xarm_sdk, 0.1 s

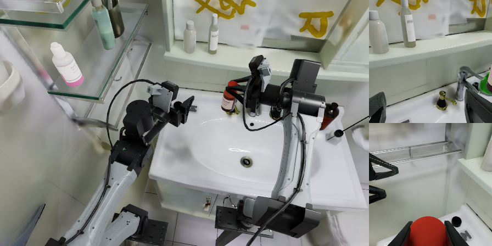R 292 -137 427, 57 79 -22, 81 -58 0, 27. L 301 15 393, 79 -61 -3, -61 -79 1, 72. Camera -144 29 881, 57 -3 -82, -7 -100 -1
right.set_servo_cartesian([291.8, -136.9, 426.5, 179.2, -77.5, 55.2])
right.set_gripper_position(236)
left.set_servo_cartesian([301.5, 14.7, 393.0, 164.8, -88.4, -22.8])
left.set_gripper_position(621)

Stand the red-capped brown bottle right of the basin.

right.set_servo_cartesian([282.1, -170.9, 403.9, 182.2, -77.6, 46.1])
right.set_gripper_position(107)
left.set_servo_cartesian([328.4, 0.2, 394.8, 170.4, -88.5, -24.7])
left.set_gripper_position(627)
